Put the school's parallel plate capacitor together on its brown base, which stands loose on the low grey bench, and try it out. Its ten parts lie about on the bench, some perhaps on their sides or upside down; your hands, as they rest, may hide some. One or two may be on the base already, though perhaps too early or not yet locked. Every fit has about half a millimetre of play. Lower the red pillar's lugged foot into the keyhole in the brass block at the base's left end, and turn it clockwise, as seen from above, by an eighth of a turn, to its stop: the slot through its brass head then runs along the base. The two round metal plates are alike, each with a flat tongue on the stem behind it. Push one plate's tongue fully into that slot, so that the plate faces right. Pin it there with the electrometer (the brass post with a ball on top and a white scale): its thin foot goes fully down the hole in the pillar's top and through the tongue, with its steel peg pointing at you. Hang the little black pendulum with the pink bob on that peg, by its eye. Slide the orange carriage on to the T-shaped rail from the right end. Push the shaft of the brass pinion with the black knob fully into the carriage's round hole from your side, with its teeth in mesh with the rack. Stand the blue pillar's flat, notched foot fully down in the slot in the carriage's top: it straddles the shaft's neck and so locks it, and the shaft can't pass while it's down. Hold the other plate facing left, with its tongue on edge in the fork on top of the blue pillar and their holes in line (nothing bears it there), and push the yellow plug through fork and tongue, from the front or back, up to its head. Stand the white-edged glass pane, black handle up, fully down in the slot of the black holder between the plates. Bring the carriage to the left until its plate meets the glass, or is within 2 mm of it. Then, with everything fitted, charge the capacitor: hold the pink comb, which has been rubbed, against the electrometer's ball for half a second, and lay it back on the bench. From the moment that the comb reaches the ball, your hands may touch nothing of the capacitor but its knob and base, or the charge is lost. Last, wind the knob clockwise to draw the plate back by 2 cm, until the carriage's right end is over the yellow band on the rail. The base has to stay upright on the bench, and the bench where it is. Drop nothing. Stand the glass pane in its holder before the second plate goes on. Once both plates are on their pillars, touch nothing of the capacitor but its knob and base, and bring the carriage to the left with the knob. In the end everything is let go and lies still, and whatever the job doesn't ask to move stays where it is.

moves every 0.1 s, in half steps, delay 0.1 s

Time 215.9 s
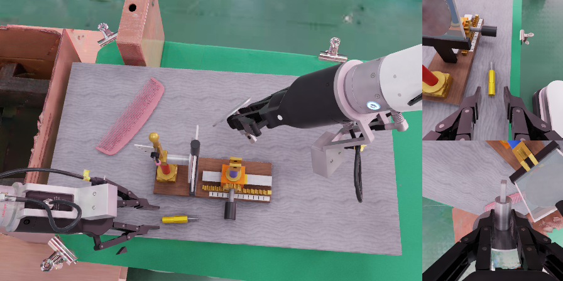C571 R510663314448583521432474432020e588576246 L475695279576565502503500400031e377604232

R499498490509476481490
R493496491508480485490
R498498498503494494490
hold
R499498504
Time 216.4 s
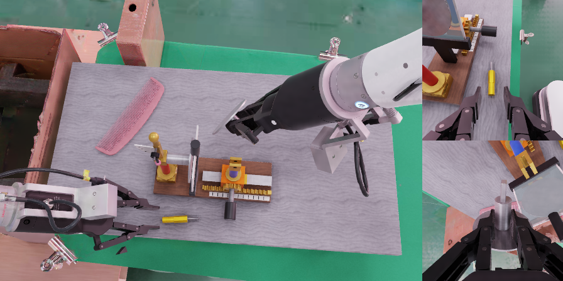C571 R509663313454587519439484423020e584573248 L475695279576565502503500400031e377604232

hold
hold
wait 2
R499498496505488491490
R496498487509474481490
R492500483509470477490
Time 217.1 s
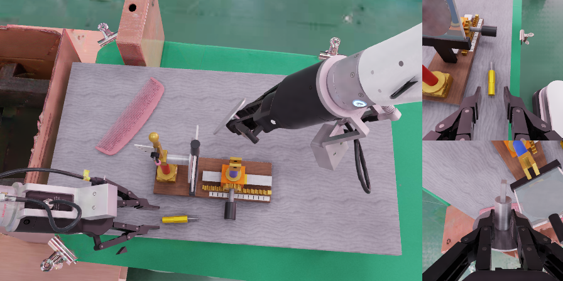C571 R509663312457588518443489419020e582572248 L475695279576565502503500400031e377604232

R496502485509470477490
R498504486510470475490
R496506485507470477490
R496512483505470477490
R498514488505476480490
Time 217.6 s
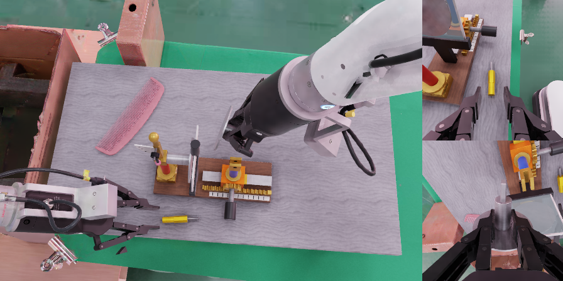C571 R508663308471595515467505406020e571566251 L475695279576565502503500400031e377604232

R497510492504482486490
R501512492502484488490
R501514492502484488490
R499514492502486488490
R499514492502484488490e474486500
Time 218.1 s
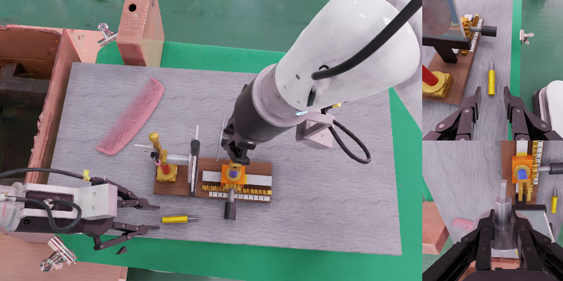C571 R507666306481597514484511402020e563564253 L475695279576565502503500400031e377604232

R499508494501490492490e482486497
hold
hold
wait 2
L510516501498500498500
L522534503
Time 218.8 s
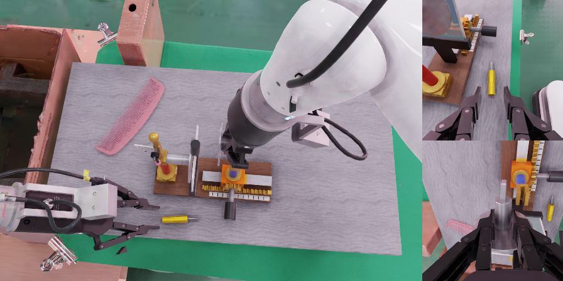C571 R507668305484598514491512401020e560562253 L475696280576565503503500400031e377605233

L528540500
L528536500
L520528499
L517520496
L508510497500500498469
